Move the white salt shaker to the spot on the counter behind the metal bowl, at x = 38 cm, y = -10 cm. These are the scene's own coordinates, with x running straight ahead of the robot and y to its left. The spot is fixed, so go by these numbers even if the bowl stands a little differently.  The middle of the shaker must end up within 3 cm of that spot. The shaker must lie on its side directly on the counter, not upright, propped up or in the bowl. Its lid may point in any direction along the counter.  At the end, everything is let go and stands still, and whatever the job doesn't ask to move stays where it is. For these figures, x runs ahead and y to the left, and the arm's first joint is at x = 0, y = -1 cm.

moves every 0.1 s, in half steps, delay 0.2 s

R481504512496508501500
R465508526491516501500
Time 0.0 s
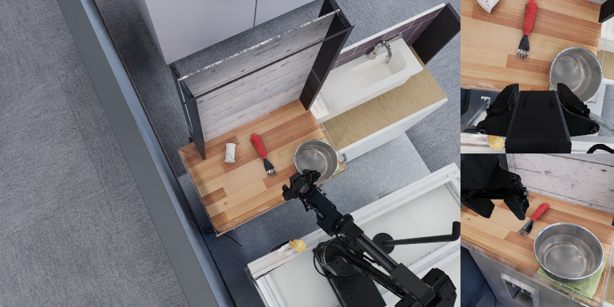C575 R536736296496592538419520444051

R450514533487520502500
R443516535487522502500
R442518537485522501500
R442522537483522500500
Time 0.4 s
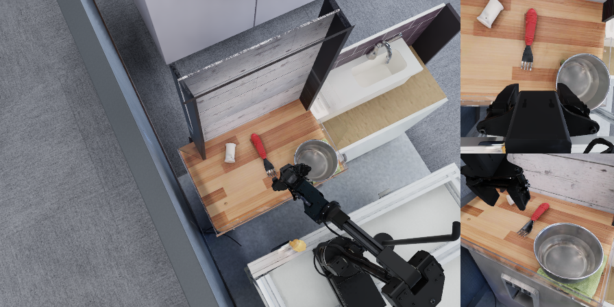C575 R527738303498594533411514456051

R443522535482524502500
R443524535483524500500
R443524535485522501500
R441526534484522503500
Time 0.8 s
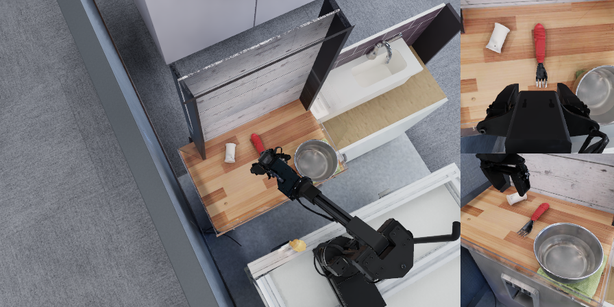C575 R516740311501597524405508470051

R444530533482524502500
R446530534482524502500
R451534529485522501500
R457534525487520502500
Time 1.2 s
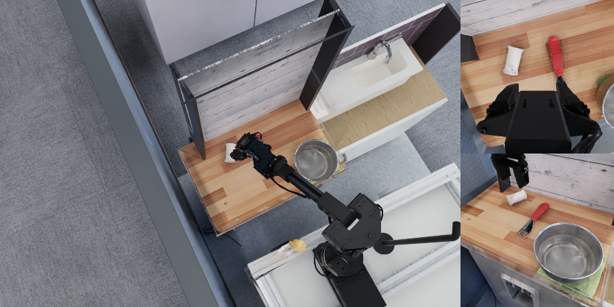C575 R504744318501599513401503485051

R468530518489516500500
R477528511491512501500
R485526507491510501500
R490524505494510500500
